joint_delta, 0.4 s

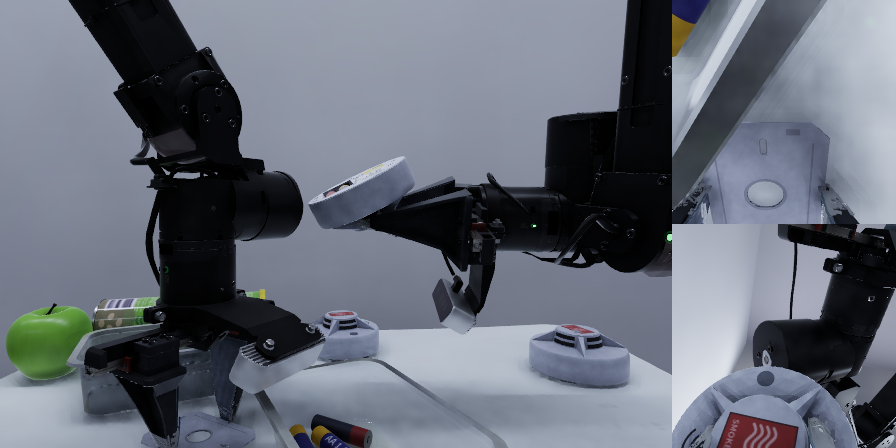R joints 13 125 43 88 -72 172, 344 -58 175, 9 100 3, -98 9 -20, 44. L joints -38 121 69 -37 -2 83, 284 92 13, 0 1 -100, -87 50 1, 51. Camera -46 -30 183, 100 3 -4, 3 -100 -2

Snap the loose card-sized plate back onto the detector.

R500500500500500500456 L498455520427500498460
